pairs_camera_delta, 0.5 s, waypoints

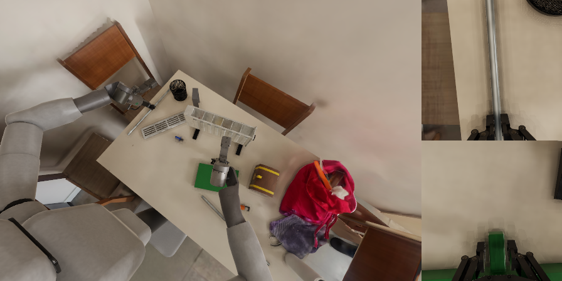R 49 105 843, 6 -8 99, 98 19 -5, 27. L -342 -203 948, 19 0 98, 81 57 -16, 8. Camera 871, 0 -27 -96

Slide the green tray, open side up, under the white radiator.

R: position x=+0 y=+5 z=+18 rotation rx=-0.1 ry=+0.1 rz=-0.2 | L: position x=-1 y=+3 z=+2 rotation rx=-0.4 ry=-0.3 rz=+0.2 grip=-8
